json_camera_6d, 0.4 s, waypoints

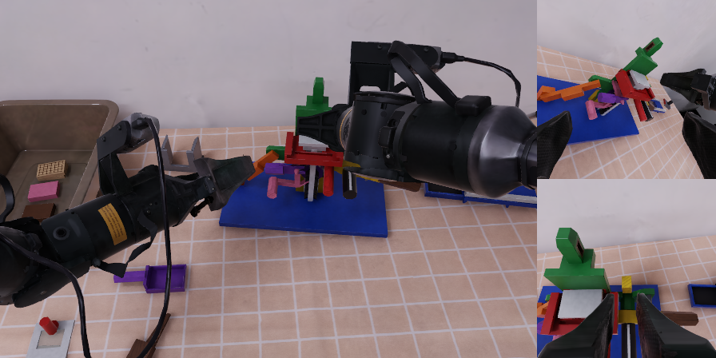R 110 -65 566, 8 -12 99, 99 7 -7, 17. L -59 -6 534, 71 -35 61, 59 -16 -79, 100. Camera 543, -3 -68 -73
{"right": {"position": [0.110, -0.065, 0.566], "rotation": [0.063, -0.990, -0.126, 0.995, 0.072, -0.071], "gripper": 0.017}, "left": {"position": [-0.059, -0.006, 0.534], "rotation": [-0.378, -0.921, -0.094, 0.592, -0.162, -0.790], "gripper": 0.100}}

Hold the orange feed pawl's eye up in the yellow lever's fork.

{"right": {"position": [0.115, -0.065, 0.567], "rotation": [0.068, -0.990, -0.122, 0.994, 0.078, -0.079], "gripper": 0.029}, "left": {"position": [-0.059, -0.006, 0.533], "rotation": [-0.379, -0.921, -0.095, 0.590, -0.161, -0.791], "gripper": 0.100}}
